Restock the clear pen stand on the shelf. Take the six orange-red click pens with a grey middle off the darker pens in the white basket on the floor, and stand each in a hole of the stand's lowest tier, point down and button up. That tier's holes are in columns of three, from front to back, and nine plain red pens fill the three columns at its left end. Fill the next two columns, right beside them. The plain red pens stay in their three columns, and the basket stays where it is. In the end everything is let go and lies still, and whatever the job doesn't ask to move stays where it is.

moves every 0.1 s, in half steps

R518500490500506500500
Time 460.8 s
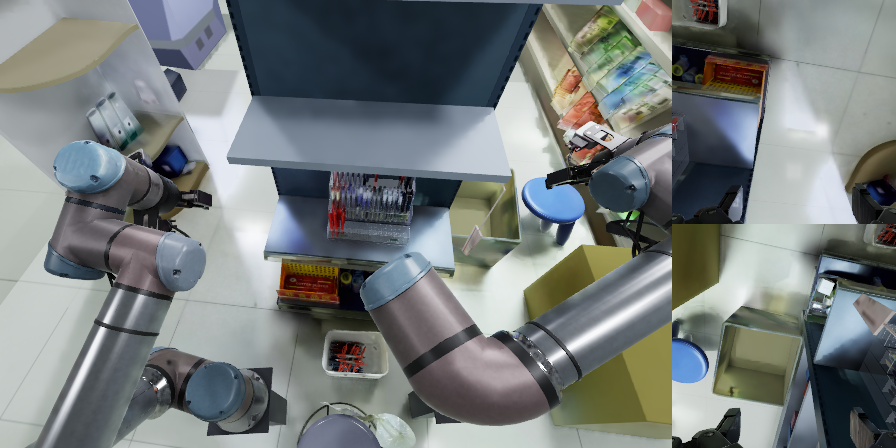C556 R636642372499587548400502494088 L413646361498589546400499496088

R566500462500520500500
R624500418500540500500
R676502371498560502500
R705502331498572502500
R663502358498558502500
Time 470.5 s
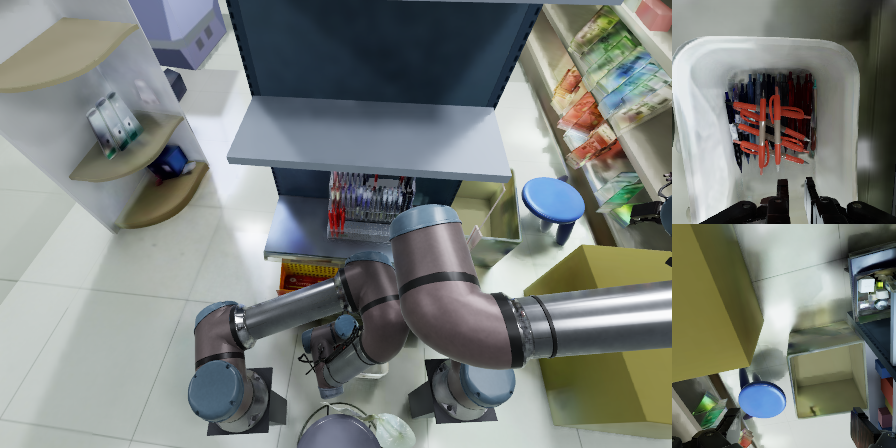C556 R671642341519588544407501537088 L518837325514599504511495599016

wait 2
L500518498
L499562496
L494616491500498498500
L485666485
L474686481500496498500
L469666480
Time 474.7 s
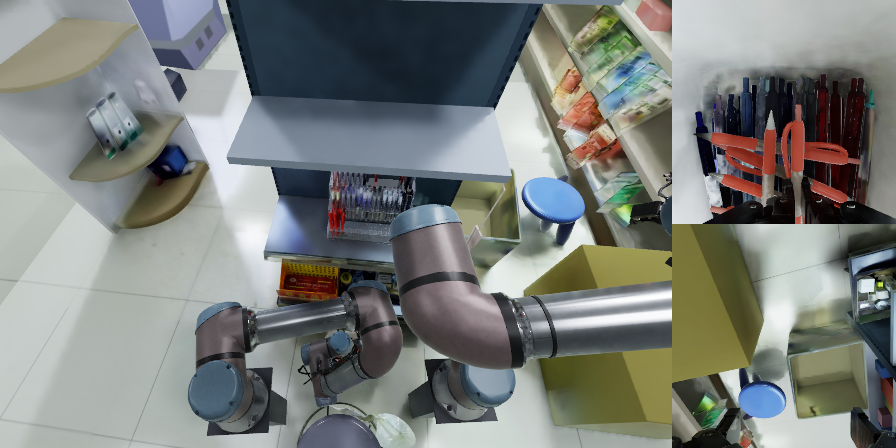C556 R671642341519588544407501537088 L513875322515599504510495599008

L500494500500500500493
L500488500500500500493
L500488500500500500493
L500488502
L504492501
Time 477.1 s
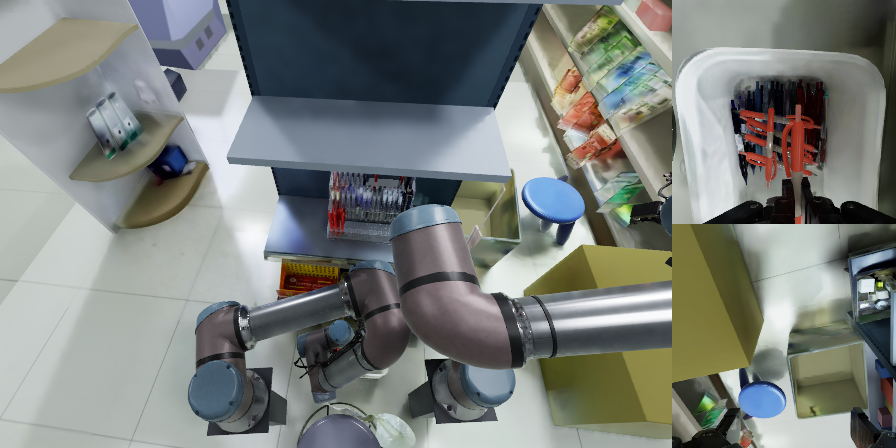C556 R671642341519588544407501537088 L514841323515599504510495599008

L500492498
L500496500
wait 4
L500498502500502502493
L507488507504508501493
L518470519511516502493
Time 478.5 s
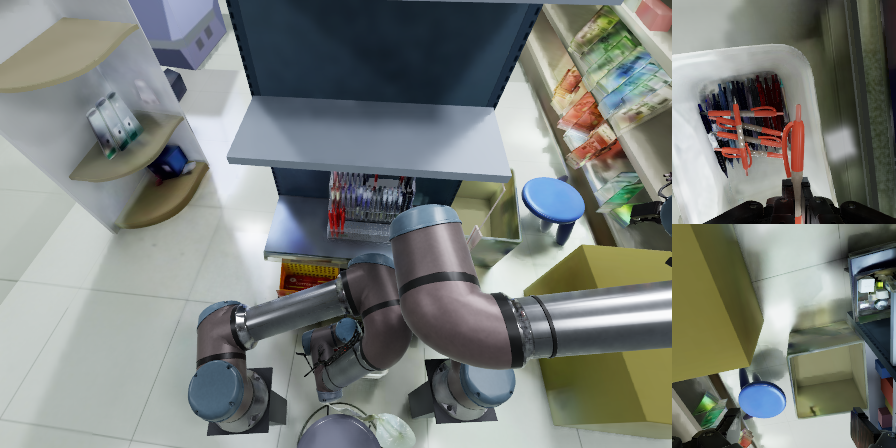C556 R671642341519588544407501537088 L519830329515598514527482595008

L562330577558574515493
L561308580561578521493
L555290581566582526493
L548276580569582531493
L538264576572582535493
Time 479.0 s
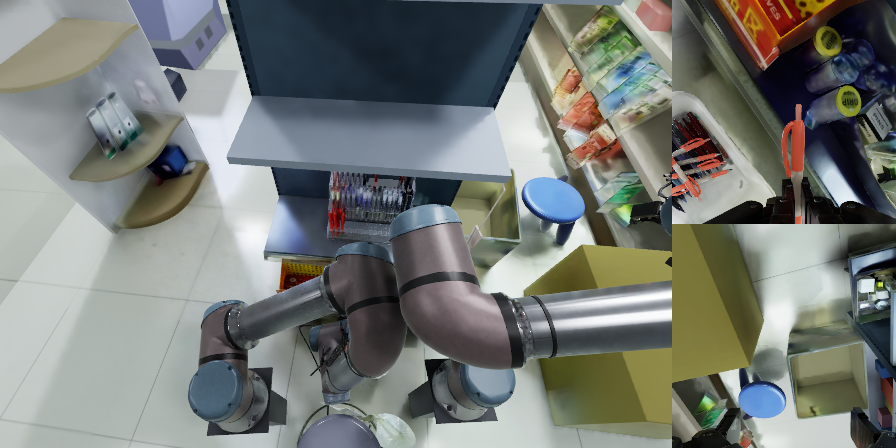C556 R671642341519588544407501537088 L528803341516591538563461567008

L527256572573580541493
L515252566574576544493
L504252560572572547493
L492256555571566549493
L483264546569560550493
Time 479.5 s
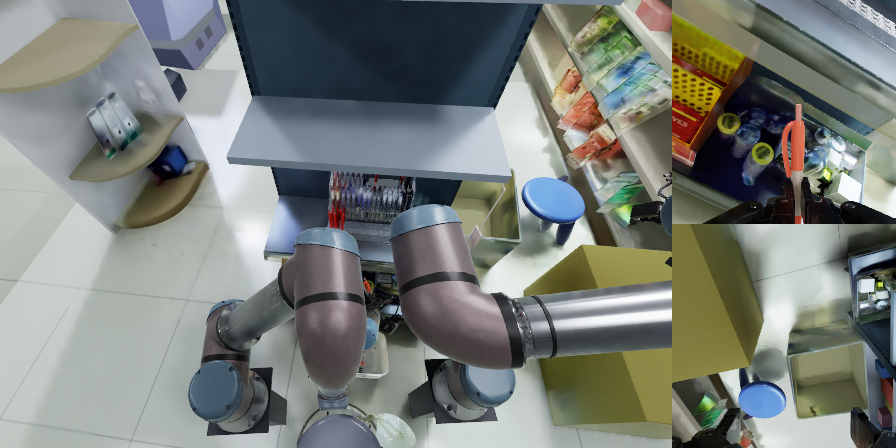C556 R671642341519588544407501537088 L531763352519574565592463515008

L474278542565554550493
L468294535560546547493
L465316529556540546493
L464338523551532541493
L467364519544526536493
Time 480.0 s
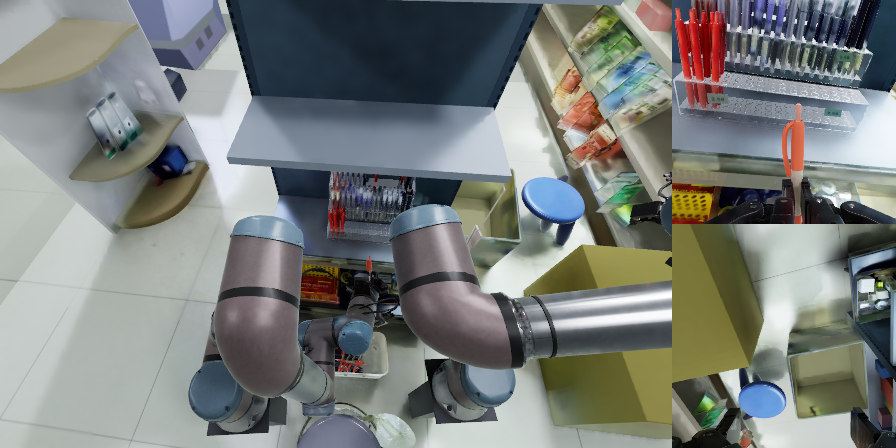C556 R671642341519588544407501537088 L527733358521556581598487484008

L472392514534520528493
L479422508525514522493
L487452505515508513493
L492472502510504508493
L496486501505502503493
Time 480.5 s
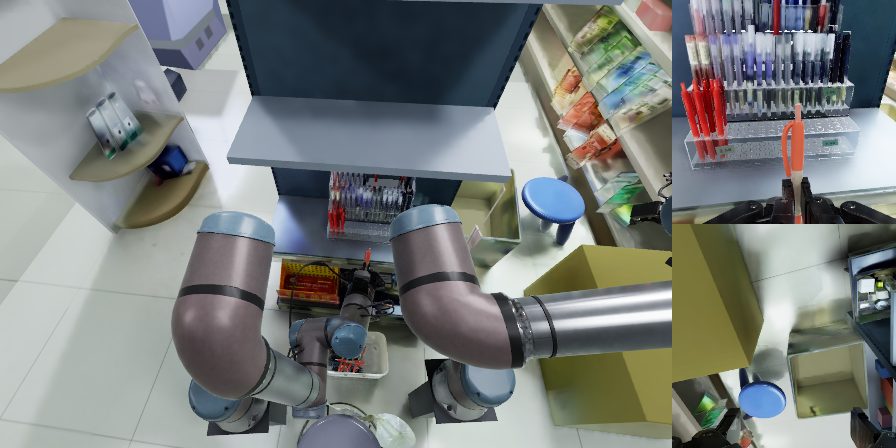C556 R671642341519588544407501537088 L524721359521547586597500476008

L498494500
hold
hold
hold
hold
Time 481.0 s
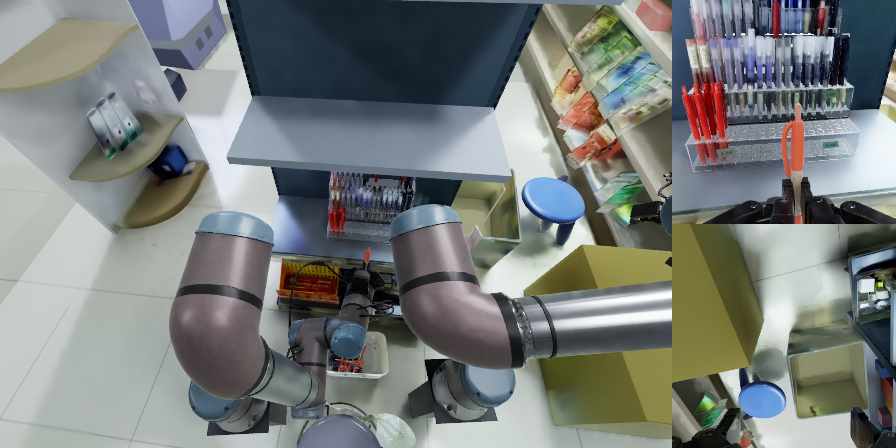C556 R671642341519588544407501537088 L523721359521547586597500476008

L500492520506494499493
L494474573520480500493
L478456637538458499493
L452446689553440502493
L425448709560430502493
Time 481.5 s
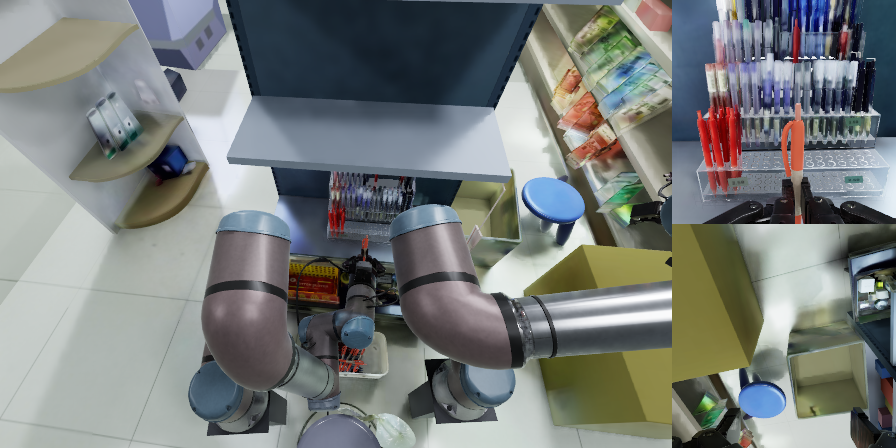C556 R671642341519588544407501537088 L522716372509535593599502490008

L420462681552436506493
L433476627538454505493
L454488576523470504493
L473496540513484502493
L487498519506492501493
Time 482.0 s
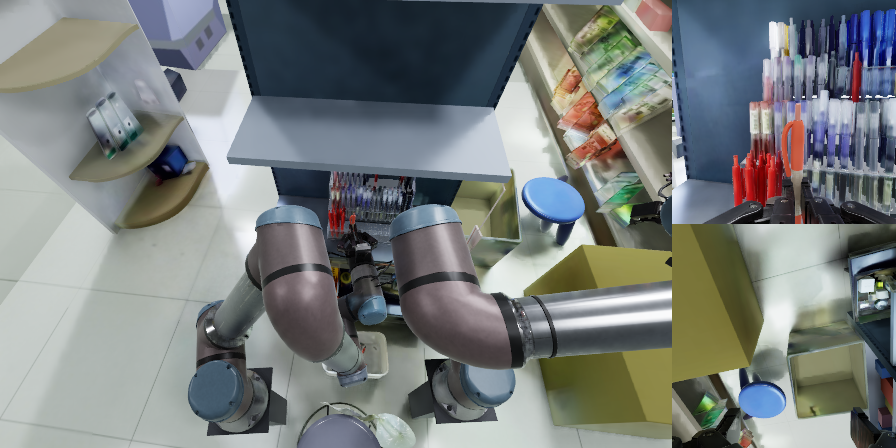C556 R671642341519588544407501537088 L513712391486517598599503514008

L494500509
L499500504
hold
hold
hold
L500502512
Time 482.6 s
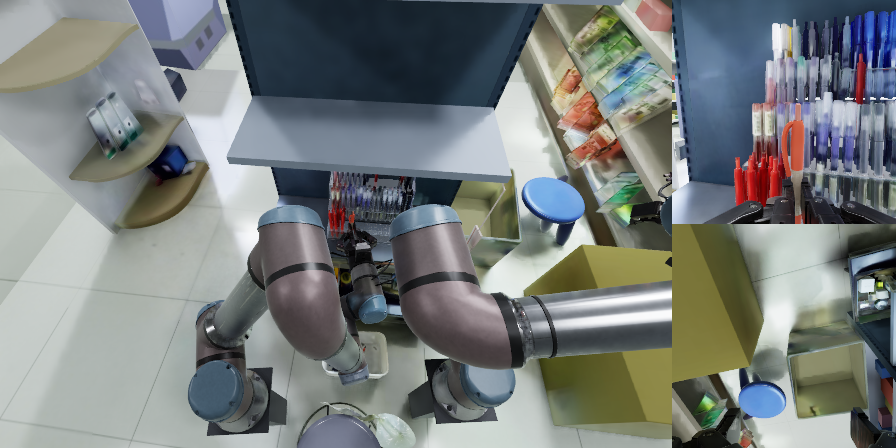C556 R671642341519588544407501537088 L512712392485516598599503515008

L499504525
L500502533
L501502538
L502502540
L504502540
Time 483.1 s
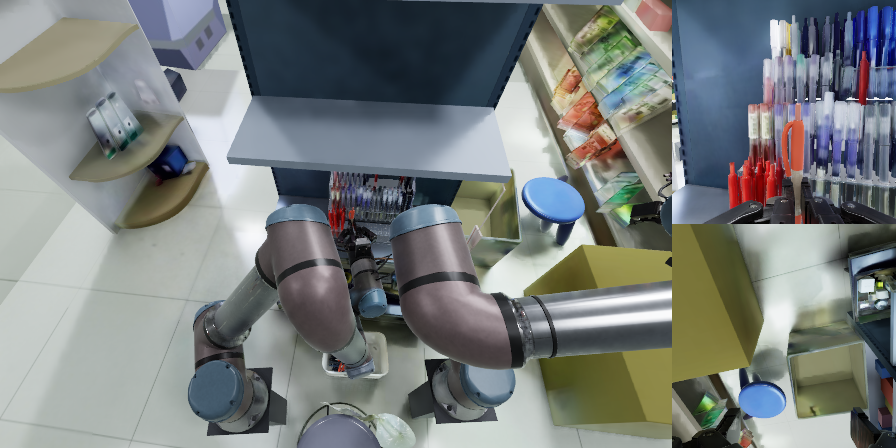C556 R671642341519588544407501537088 L512713396485516598599503515008

L500502541
L498502539
L493502538
L489502539
L487504537
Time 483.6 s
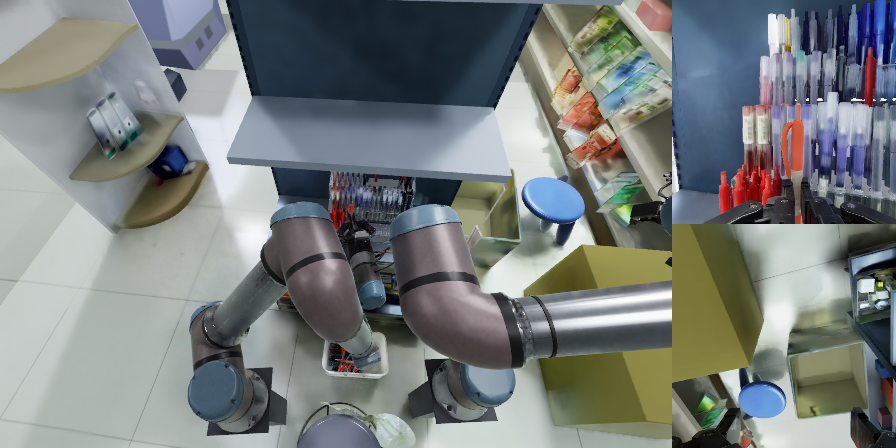C556 R671642341519588544407501537088 L512713402485516598599503515008

L487504537
L488504533
L489504529
L492506522
L495508515
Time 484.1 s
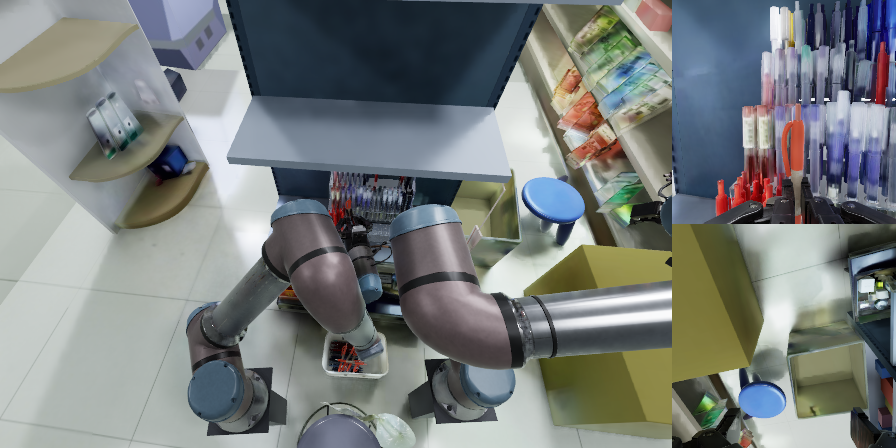C556 R671642341519588544407501537088 L510713407485516598599503515008

L498510509
L499512504
L500514502
L500516502
L500518502
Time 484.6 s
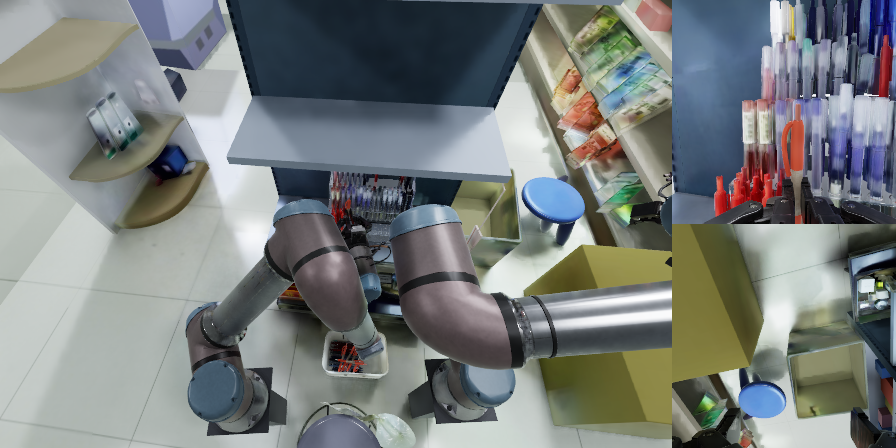C556 R671642341519588544407501537088 L510715408485516598599503515008

L500520502
L500524500
L500530500
L500534500
L500538500
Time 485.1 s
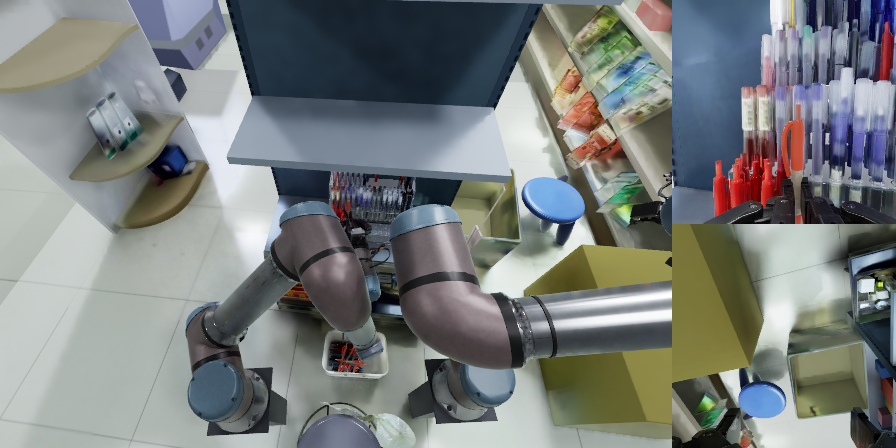C556 R671642341519588544407501537088 L510718408485516598599503515008

L500538500
L500540500
L500540500
L500540500
L500532500
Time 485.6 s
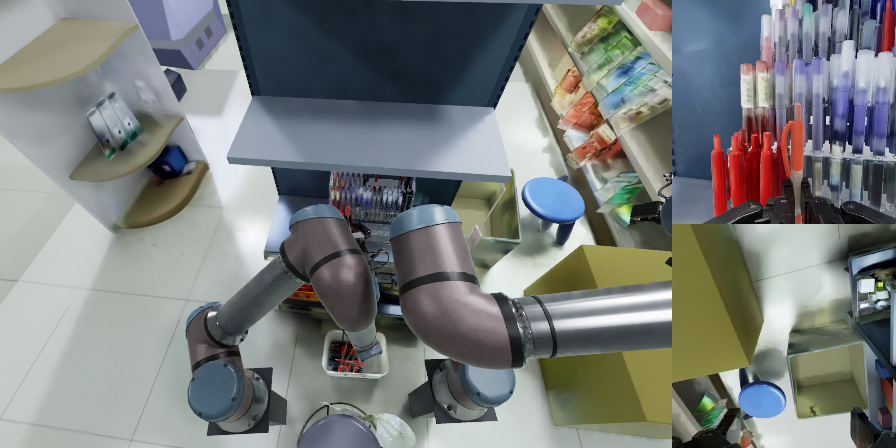C556 R671642341519588544407501537088 L510725408485516598599503515008

L500526502
L500518502500500500514
L502510502500500500508
L502506500500500500508
L502502500500500500508
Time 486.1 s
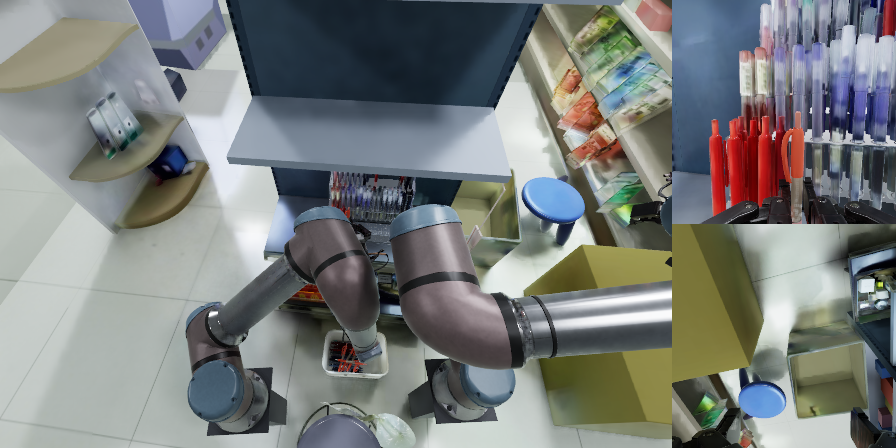C556 R671642341519588544407501537088 L510727408485516598599503515016

L503502493
L504500489
L506498480
L506496476
L507494476
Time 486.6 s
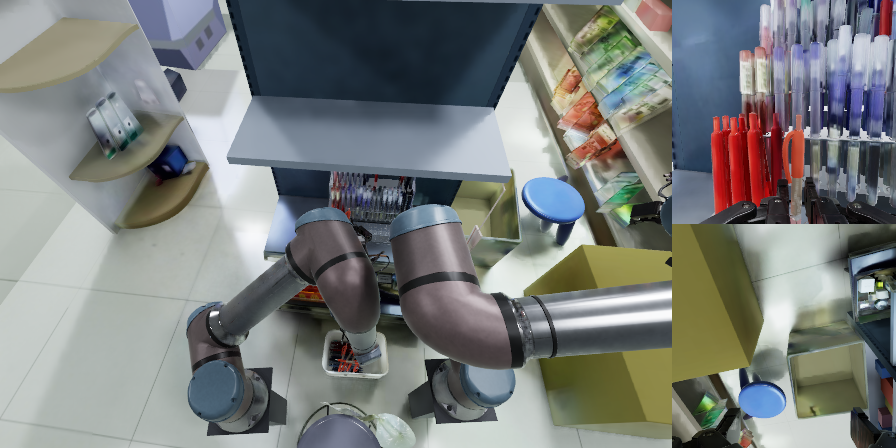C556 R671642341519588544407501537088 L510727406485516598599504515016

L507492476
L508492478
L508490478
L507490482
L508484480
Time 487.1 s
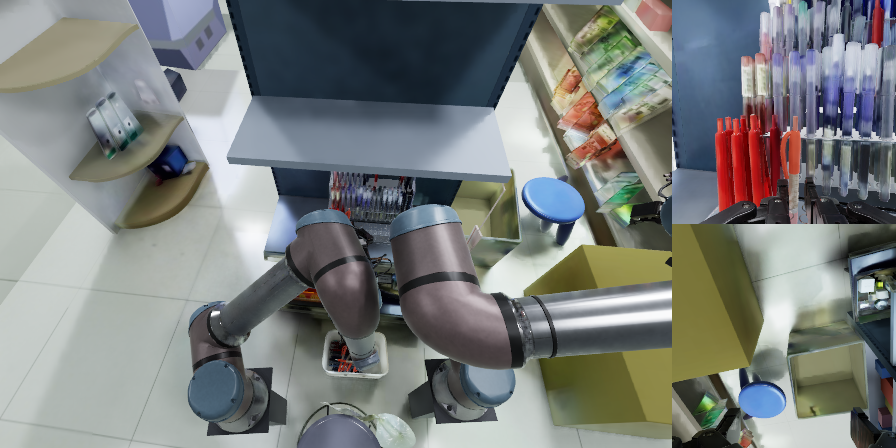C556 R671642341519588544407501537088 L511726403485516598599504515016

L510480480
L510474480
L508468480
L507474484
L504480489
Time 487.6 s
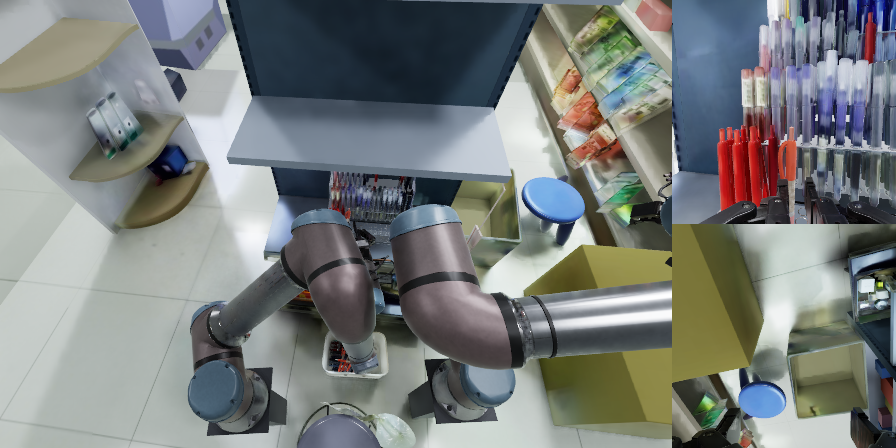C556 R671642341519588544407501537088 L512723400485516598599504515016

L503488493
L502492498
L502494498
L502496500
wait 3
L510494490498506498500
L535484462491516498500
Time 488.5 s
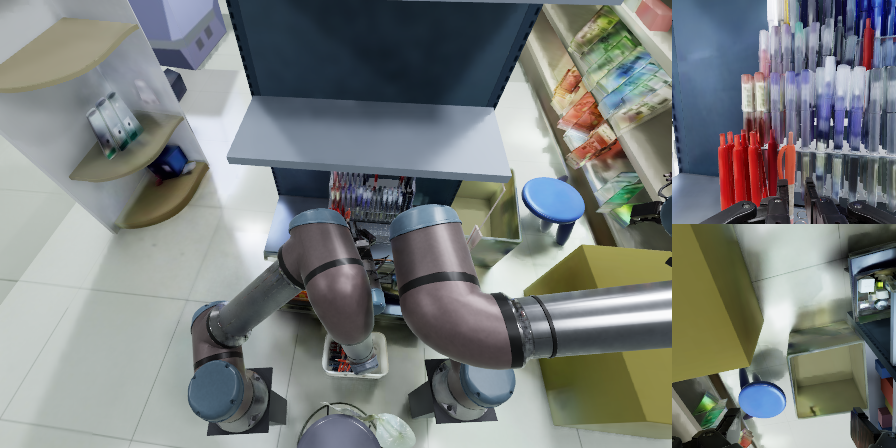C556 R671642341519588544407501537088 L512722400485516598599504515016

L564474422483528495500
L583470375471542496500
L585474332462550495500
L565488304455554497500
L535508295453550499500
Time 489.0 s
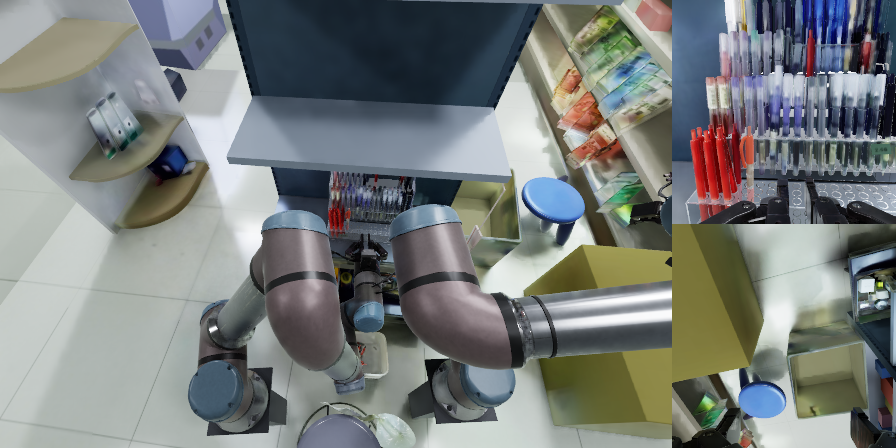C556 R671642341519588544407501537088 L524718381506530595600502493016

L505522311456544503500
L487528352464532503500
L482524400476520503500
L484518442484512503500
L490510469492506502500
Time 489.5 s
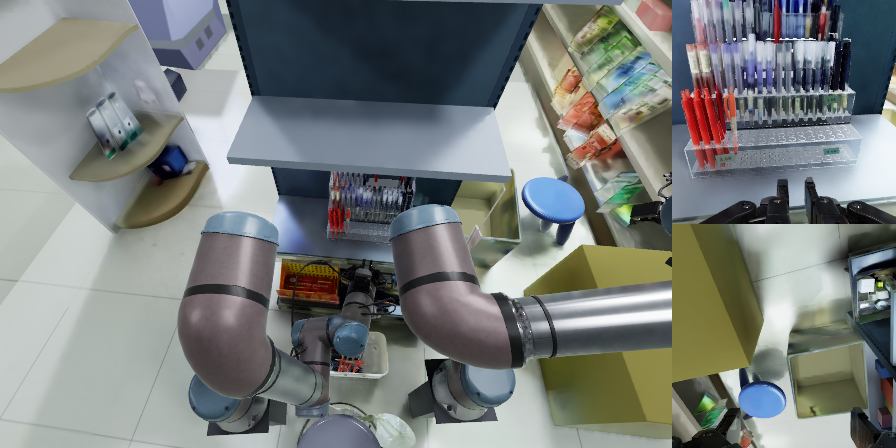C556 R671642341519588544407501537088 L524720360520546587597500477016

L495506485
L496504493
L497502496
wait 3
L502506498498502502500
L505522497496504509500
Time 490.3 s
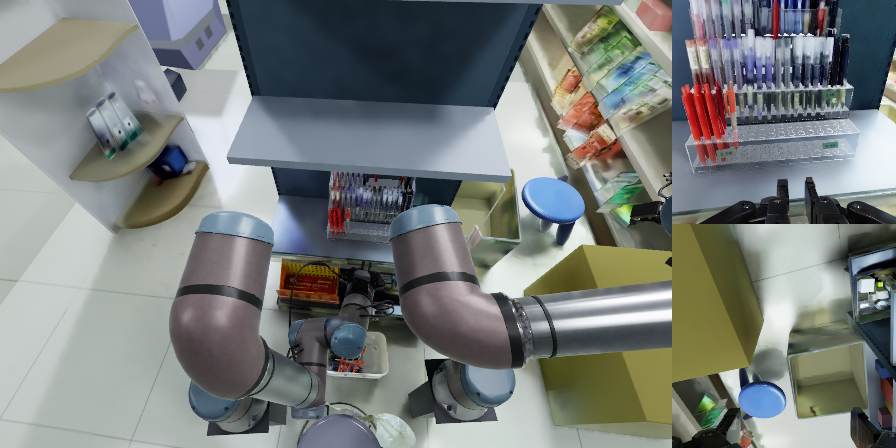C556 R671642341519588544407501537088 L524721359521547586597500476016

L511544494492508520500
L516574491488514531500
L522606487482520544500
L525638483476528556500
L524668477472536567500
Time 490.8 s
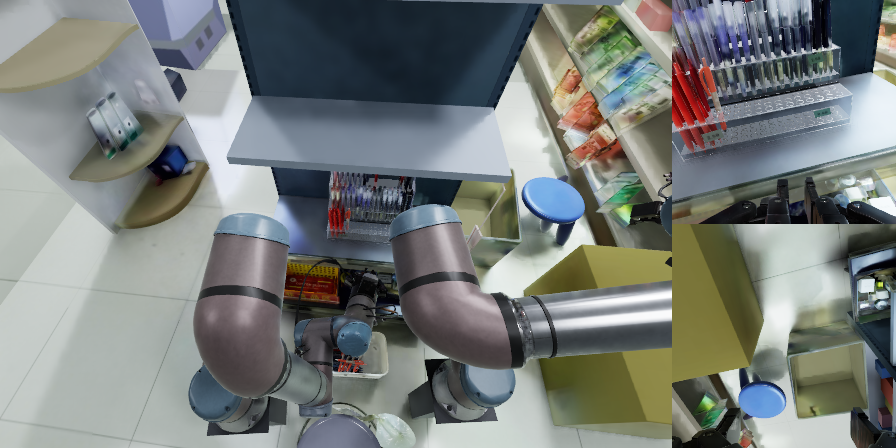C556 R671642341519588544407501537088 L526733357519556580593515468016

L520694469466544574500
L513718461461550579500
L505736452455556580500
L493750442448560580500
L481758434442564579500
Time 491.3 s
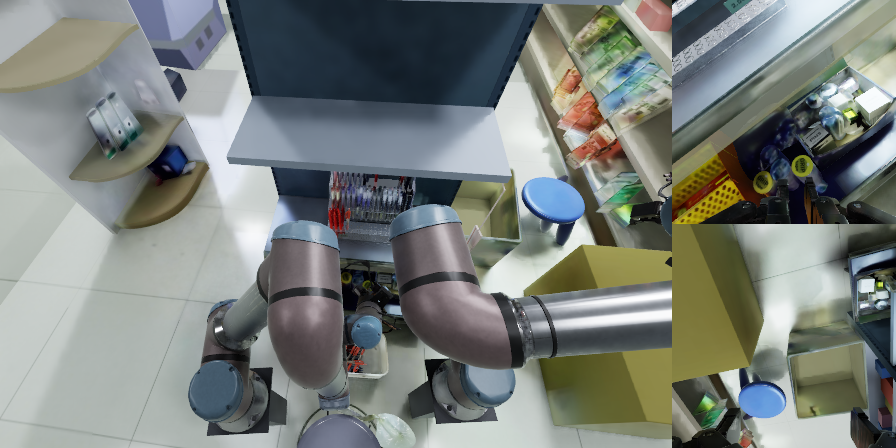C556 R671642341519588544407501537088 L528761352511575565573538443016

L479700447454550558500
L470700439452552554500
L460702432447556551500
L450714420441562550500
L439722410434566548500
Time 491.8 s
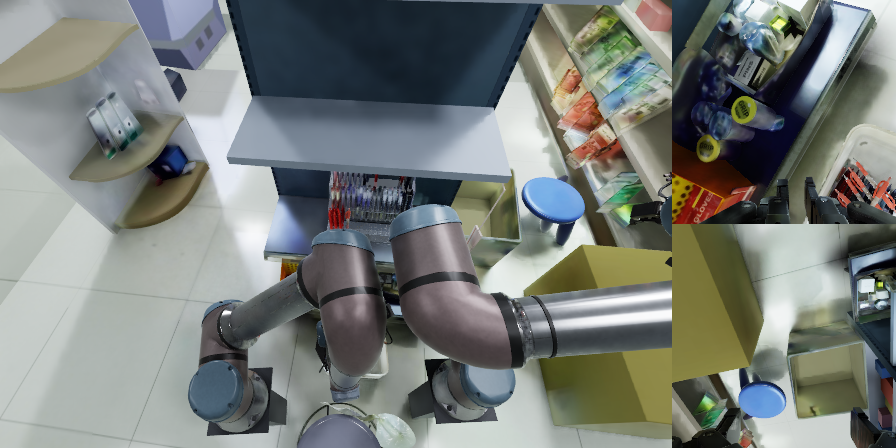C556 R671642341519588544407501537088 L524797341499593537536535413016

L430718402431566542500
L425704399431562534500
L425686399434558527500
L426664405438552518500
L432642412443546513500
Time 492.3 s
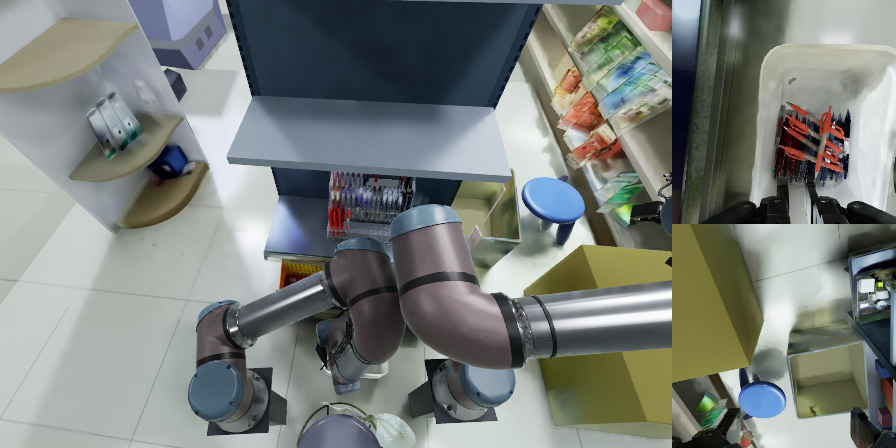C556 R671642341519588544407501537088 L513826327488599505501506400016

L440618422451538508500
L451592436460530506500
L464566454470520504500
L476542470482512502500
L484524483490508500500
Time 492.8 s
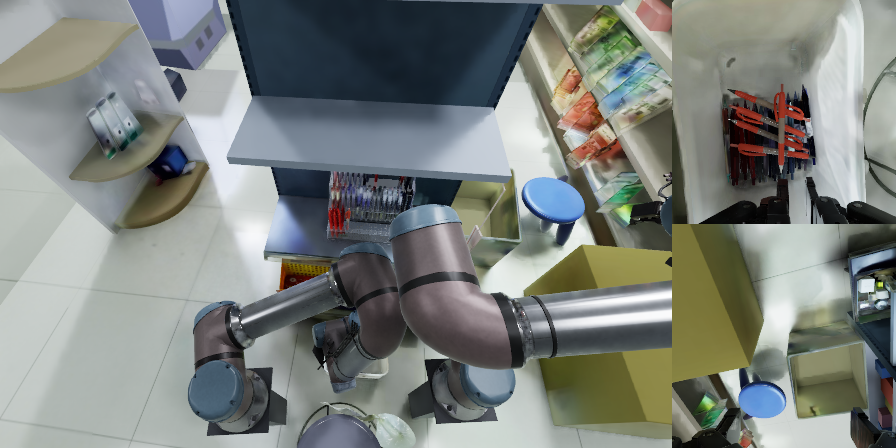C556 R671642341519588544407501537088 L507839318485598488487486402016

L490514492494504501500
L495508495
L498504498
L498504498
hold
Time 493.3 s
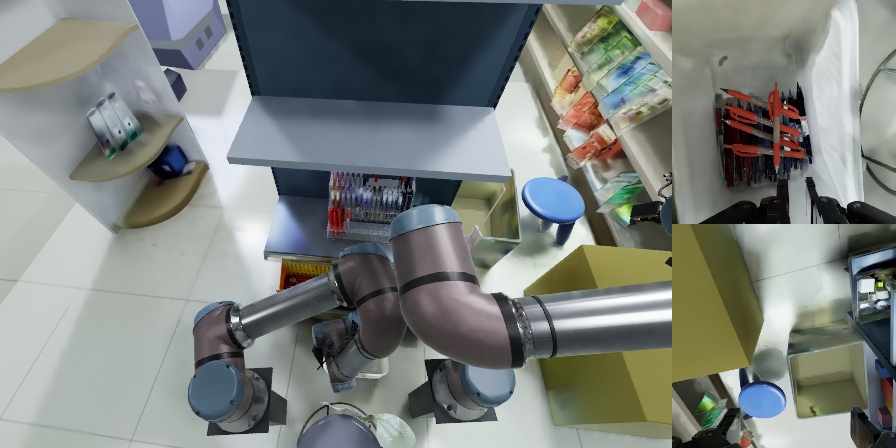C556 R671642341519588544407501537088 L506840317484598487486484402016

hold
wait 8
L510528500
L529596500
L542664498500498500500
L542682496
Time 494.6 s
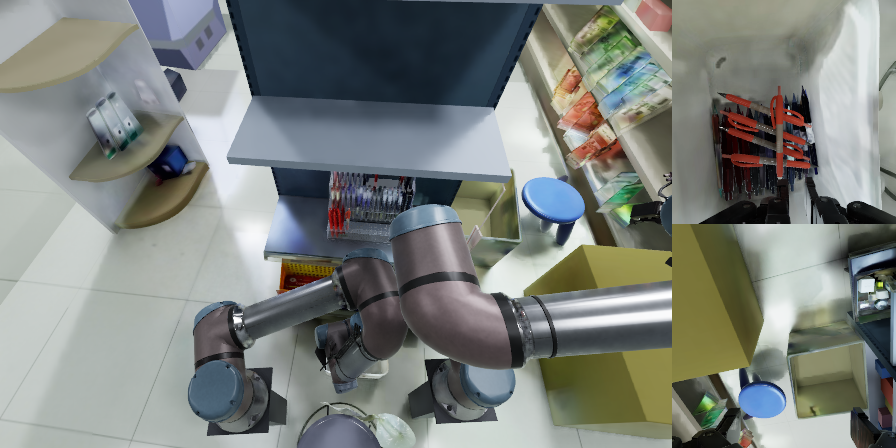C556 R671642341519588544407501537088 L509850317484598486486484402016

L532648496
L520600496
L509554496
L504526497
L502510498
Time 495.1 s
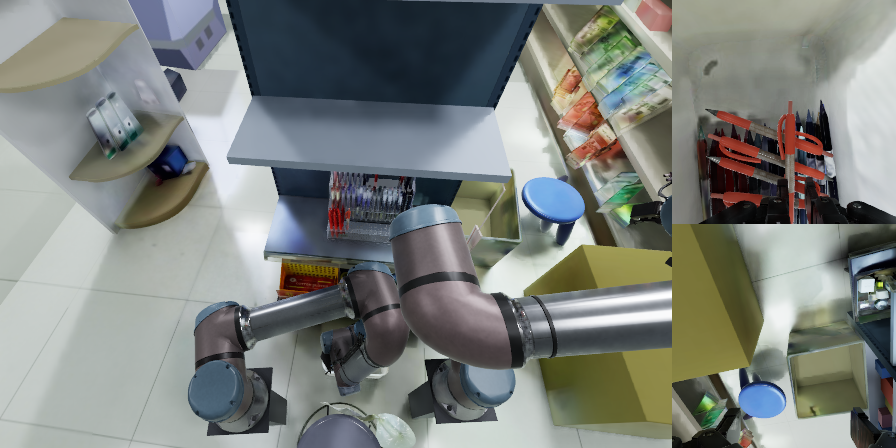C556 R671642341519588544407501537088 L512866317484598486487484402016

hold
L500494500
L500492500
L500490500
L500490500
L500490500
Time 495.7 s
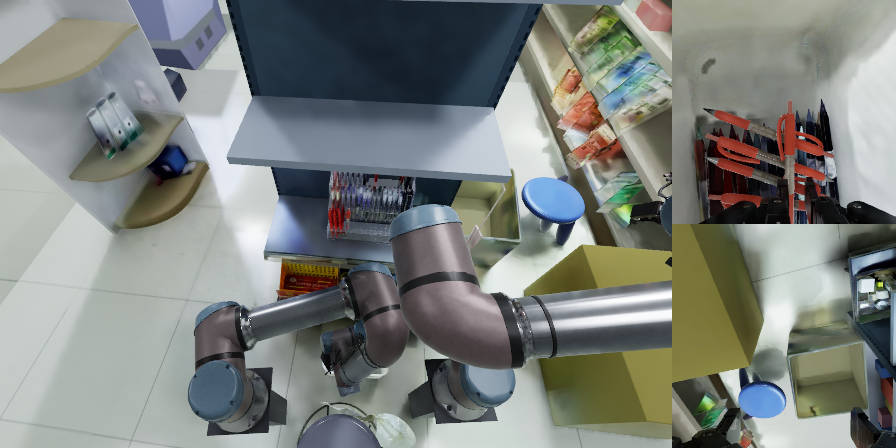C556 R671642341519588544407501537088 L511866317484598486487484402016

L502492502
L502494502
hold
hold
hold
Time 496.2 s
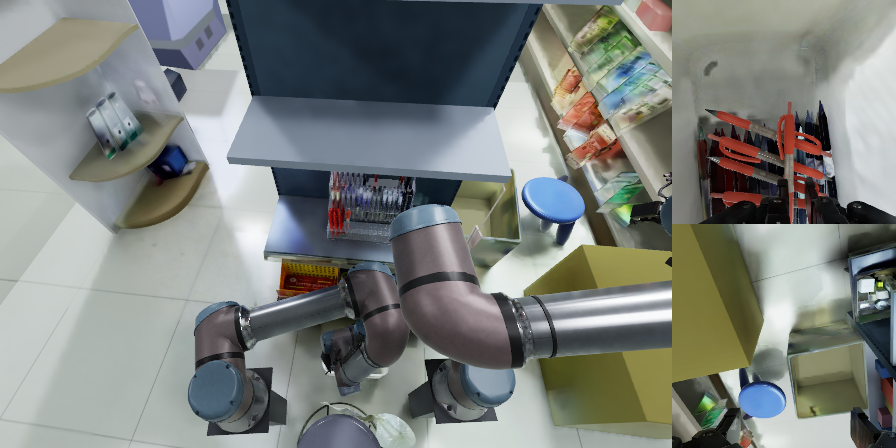C556 R671642341519588544407501537088 L512865317484598486487484402016

hold
hold
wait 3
L496504499
L496502499
hold
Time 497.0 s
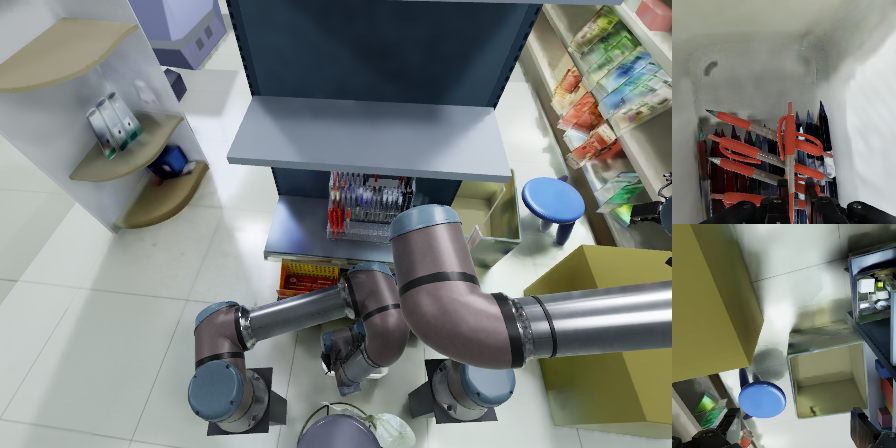C556 R671642341519588544407501537088 L512865317484598486487484402016

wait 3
L500508498
L500516498
L500522498500498500500
L502524500
L502526498
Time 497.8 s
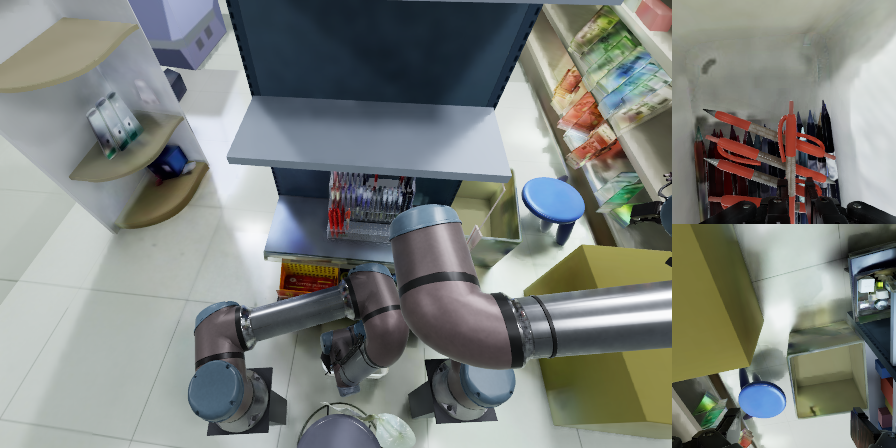C556 R671642341519588544407501537088 L512868317484598486487484402016

L502524498
L502522498
L502520498
L502518500
L502516500
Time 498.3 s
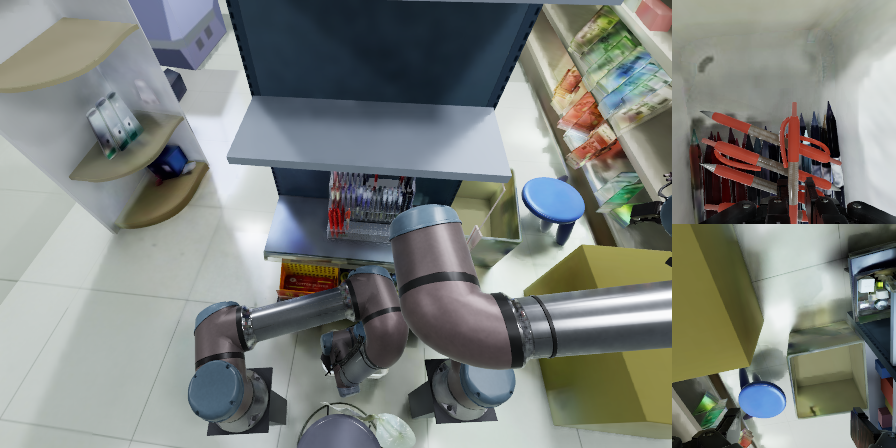C556 R671642341519588544407501537088 L512871317484598486487484402016

L502514500
L500512500
L500510498
L500510498
L500510500
